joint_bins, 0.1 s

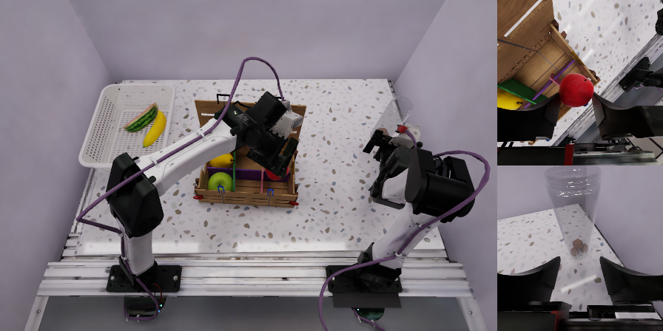R joints -18 109 28 73 1 1, 419 -444 71, 94 -33 -13, -33 -94 -2, 86. L joints -47 110 100 -51 12 -11, 272 -57 161, 18 -50 -85, -67 -69 27, 64. Camera -118 14 850, 50 0 -87, 0 -100 0

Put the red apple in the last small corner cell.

128 128 128 128 128 128 255 128 128 129 127 128 128 136
